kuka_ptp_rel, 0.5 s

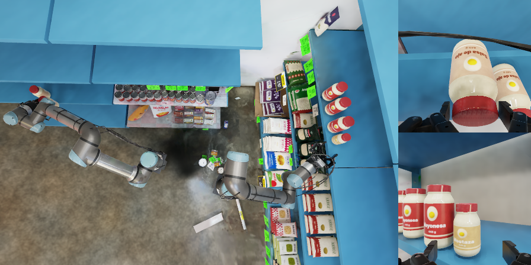R joints 9 -98 119 -202 -41 -180, 409 -727 466, 85 -53 0, -53 -85 1, 88. L joints 173 -41 48 -117 -127 58, 137 1171 157, 63 20 -75, -31 95 0, 69. Camera -18 -3 1656, 21 2 -98, 33 -94 5

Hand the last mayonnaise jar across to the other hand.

R: PTP_REL {A1 2.96, A2 2.96, A3 -2.69, A4 -0.13, A5 -3.04, A6 0.23}
R: GRIP(67.2)
L: PTP_REL {A1 -1.46, A2 1.43, A3 -1.97, A4 -0.47, A5 0.53, A6 -1.69}
L: GRIP(29.5)
